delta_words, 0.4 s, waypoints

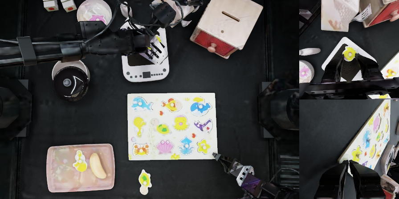R 230 653 -142, -63 67 39, -57 -74 36, 0. L 23 618 224, 33 88 34, 71 0 -71, 34. Camera 677, 2 100 7, 100 -2 0

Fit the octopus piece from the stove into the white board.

R right 5 down 7 away 3 cw 1 tipright 2 L right 4 down 6 away 3 tipaway 0 close 1
